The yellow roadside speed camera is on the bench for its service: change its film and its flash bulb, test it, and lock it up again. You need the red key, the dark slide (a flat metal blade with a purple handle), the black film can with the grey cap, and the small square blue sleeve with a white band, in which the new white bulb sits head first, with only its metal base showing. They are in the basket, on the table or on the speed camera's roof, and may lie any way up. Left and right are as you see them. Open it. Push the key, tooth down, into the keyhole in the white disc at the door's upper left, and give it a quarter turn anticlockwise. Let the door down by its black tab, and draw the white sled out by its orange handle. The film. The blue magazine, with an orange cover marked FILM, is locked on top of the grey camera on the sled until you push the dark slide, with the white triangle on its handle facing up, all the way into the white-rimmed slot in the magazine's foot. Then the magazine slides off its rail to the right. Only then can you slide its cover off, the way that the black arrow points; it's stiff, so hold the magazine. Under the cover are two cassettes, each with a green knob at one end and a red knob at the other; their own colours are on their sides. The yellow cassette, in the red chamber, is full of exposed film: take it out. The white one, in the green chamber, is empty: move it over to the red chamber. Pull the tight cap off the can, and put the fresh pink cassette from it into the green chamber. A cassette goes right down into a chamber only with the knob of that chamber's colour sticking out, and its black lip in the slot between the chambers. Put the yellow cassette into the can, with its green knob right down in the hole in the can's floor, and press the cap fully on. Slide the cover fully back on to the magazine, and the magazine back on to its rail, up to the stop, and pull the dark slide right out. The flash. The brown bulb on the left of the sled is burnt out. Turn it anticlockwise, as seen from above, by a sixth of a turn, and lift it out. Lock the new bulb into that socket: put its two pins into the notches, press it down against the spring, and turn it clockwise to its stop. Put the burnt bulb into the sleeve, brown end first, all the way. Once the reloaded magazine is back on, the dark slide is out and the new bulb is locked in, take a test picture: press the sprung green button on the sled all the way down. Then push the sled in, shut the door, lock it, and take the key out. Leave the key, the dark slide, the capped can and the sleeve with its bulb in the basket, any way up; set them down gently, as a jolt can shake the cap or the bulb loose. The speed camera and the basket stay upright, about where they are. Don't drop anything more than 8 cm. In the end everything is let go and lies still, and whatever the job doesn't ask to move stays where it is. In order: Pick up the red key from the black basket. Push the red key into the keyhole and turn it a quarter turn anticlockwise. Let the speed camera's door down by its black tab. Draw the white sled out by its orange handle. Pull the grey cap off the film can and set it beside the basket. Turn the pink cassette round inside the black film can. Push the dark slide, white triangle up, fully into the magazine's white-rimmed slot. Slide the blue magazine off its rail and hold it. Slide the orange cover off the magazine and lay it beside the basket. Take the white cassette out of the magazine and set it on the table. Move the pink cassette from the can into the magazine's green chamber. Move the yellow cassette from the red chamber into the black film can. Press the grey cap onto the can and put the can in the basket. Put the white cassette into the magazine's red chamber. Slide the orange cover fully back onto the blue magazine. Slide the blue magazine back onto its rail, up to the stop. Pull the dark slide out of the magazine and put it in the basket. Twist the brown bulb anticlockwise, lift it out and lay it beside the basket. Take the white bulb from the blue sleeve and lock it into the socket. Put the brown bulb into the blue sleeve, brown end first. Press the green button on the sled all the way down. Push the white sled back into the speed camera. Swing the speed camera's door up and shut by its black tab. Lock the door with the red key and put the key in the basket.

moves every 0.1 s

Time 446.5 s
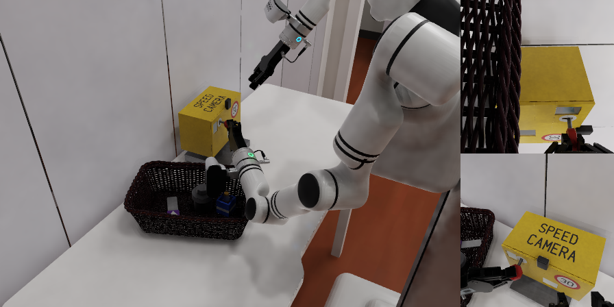C535 R515627517440580500498498600035e590513525 L500645494477495597503400496010e541610383

L501500501500500500491
L501500501500500500491
L501500501500500500491
hold
hold
L500500500
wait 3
L499500501495500503491
L498500501489500505491
L498501500485500507491
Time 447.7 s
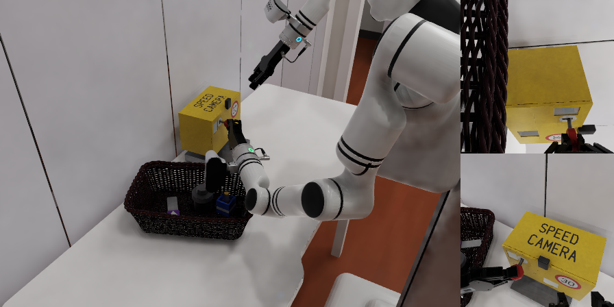C535 R515627517440580500498498600035e590513525 L500645495478504597508400506010e541610377

L497501498483500509491
L497501498483499509491
L497501498483499509491
L497501498483500509492
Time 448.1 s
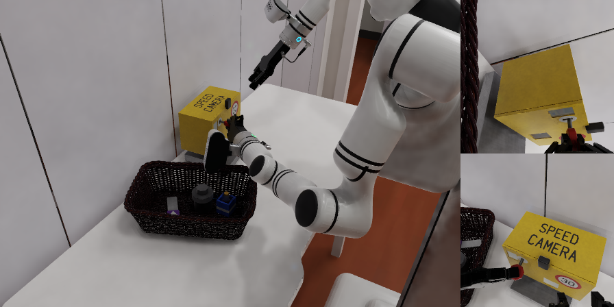C535 R515627517440580500498498600035e590513525 L500645495475525594519406530010e536608369

L498501498482500509492
L498500498482500509491
L497500498483500509491
L497500499483500509491
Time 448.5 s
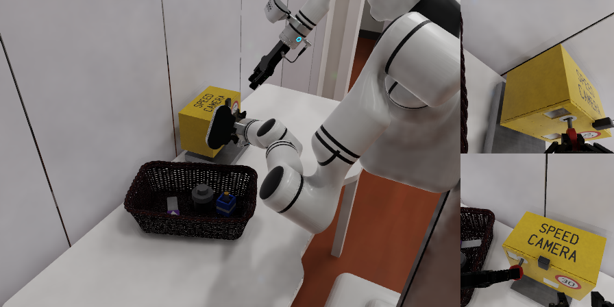C535 R515627517440580500498498600035e590513525 L500646494471544585530420552010e523600371

L497500499483500509491
L497499499483500509491
L498499500483500509491
L498499500483500509491
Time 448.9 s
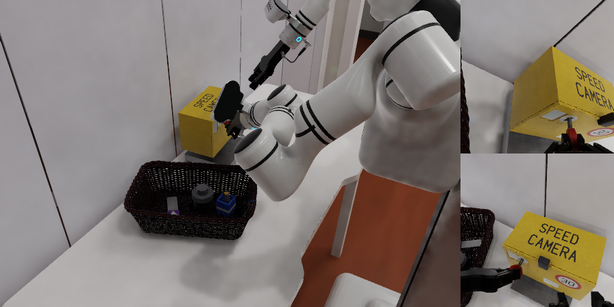C535 R515627517440580500498498600035e590513525 L499646494465560572539440570010e513592384

L498499500483500508491
L498499500483500508492
L499499500482500509492
L499499500482500509492
